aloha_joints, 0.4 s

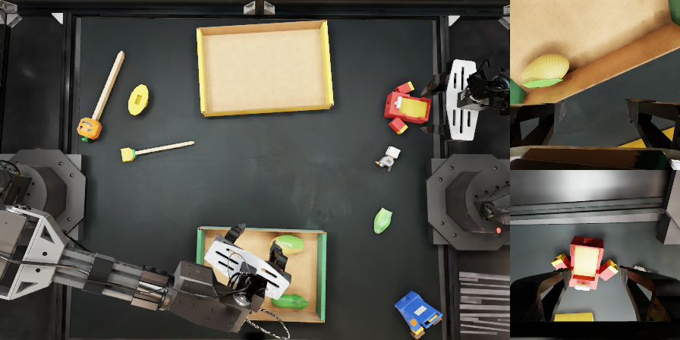R joints -66 -22 56 7 49 112, 186 -355 67, 4 14 -99, -100 5 -3, 63. L joints -21 26 -6 25 73 93, -76 -5 105, 34 -14 -93, 49 87 5, 60. Camera 1 3 847, 7 0 -100, 1 -100 0
[-0.363, 0.462, -0.109, 0.431, 1.269, 1.619, 0.89, -1.150, -0.382, 0.983, 0.130, 0.856, 1.959, 0.94]

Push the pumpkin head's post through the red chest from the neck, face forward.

[-0.300, 0.337, 0.110, 0.375, 1.245, 1.782, 0.90, -1.227, -0.345, 0.962, 0.134, 0.860, 2.004, 0.95]
